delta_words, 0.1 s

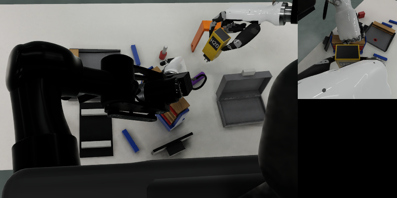R 273 633 451, -59 65 -48, -64 0 77, 39, tips -36 115 223, -30 170 204, -40 120 159, -60 125 150, -80 130 142. L 151 766 376, -16 99 4, 78 10 62, 44, tips 36 113 225, 30 174 207, 41 123 159, 61 128 151, 82 134 144. Camera 879, 13 91 40, 99 -14 0

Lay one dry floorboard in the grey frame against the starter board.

R right 0 close 39t500500500i500500500l500500500 L left 1 up 3 near 3 tipnear 1 close 44
